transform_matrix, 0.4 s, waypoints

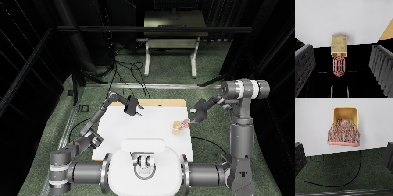R 442 -320 275, 4 35 -94, 99 -12 0, 80. L 518 63 213, -9 -68 -72, 99 -15 2, 56. Camera -169 -39 1387, 57 4 -82, 3 -100 -3
right matrix: 0.110 0.993 0.038 0.442 0.929 -0.117 0.351 -0.320 0.353 -0.004 -0.936 0.275; gripper: 0.080
left matrix: 0.124 0.988 -0.090 0.518 0.713 -0.152 -0.684 0.063 -0.690 0.021 -0.724 0.213; gripper: 0.056

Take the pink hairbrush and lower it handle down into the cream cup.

right matrix: 0.110 0.993 0.037 0.443 0.931 -0.116 0.345 -0.321 0.347 -0.003 -0.938 0.278
left matrix: 0.126 0.988 -0.091 0.519 0.712 -0.154 -0.685 0.060 -0.691 0.022 -0.723 0.215
